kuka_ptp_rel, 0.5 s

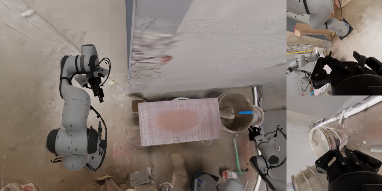R joints 83 -58 -127 -124 -110 175 -54, 540 -730 152, 63 6 -77, -77 -7 -64, 26. L joints -20 2 35 -115 -12 67 55, 331 504 428, -68 -37 -63, 34 60 -72, 89. Camera 213 334 1624, 19 -7 -98, 31 -94 13

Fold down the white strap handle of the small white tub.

R: PTP_REL {A1 -19.45, A2 7.91, A3 18.48, A4 -14.00, A5 31.97, A6 -3.87, A7 -28.47}
R: GRIP(66.4)
